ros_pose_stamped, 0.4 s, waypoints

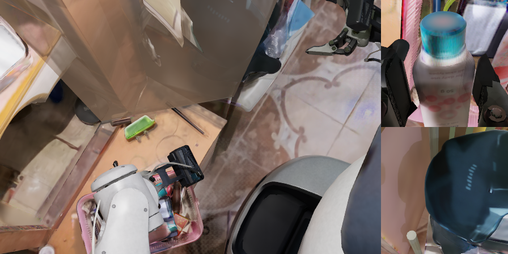R 251 -351 158, 93 25 -28, 27 -96 3, 121. L 368 100 105, 1 -8 -100, -83 55 -5, 44. Camera 280 82 1078, 8 -15 -99, -88 -48 0
right_pose: {position: {x: 0.2511, y: -0.3513, z: 0.1583}, orientation: {x: -0.791, y: -0.117, z: -0.597, w: 0.068}}
right_gripper: {position: 0.1206}
left_pose: {position: {x: 0.3685, y: 0.1000, z: 0.1050}, orientation: {x: 0.472, y: -0.881, z: 0.037, w: 0.012}}
left_gripper: {position: 0.0442}

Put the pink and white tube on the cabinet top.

left_pose: {position: {x: 0.3943, y: 0.0611, z: 0.1045}, orientation: {x: 0.433, y: -0.901, z: 0.017, w: 0.027}}
left_gripper: {position: 0.0297}
